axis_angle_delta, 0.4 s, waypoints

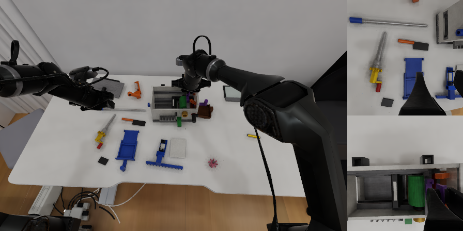R 490 -51 153, 34 1 -94, 3 -100 0, 17. L 364 245 208, 32 -24 -92, -1 -97 25, 44. Camera 22 -2 684, 54 2 -84, 3 -100 0

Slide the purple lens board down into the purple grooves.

right position: 0.0 0.0 0.0; gripper: 0.0
left position: 0.1 1.0 -0.2; rotation: -0.86 0.38 0.33 9.2; gripper: 4.4
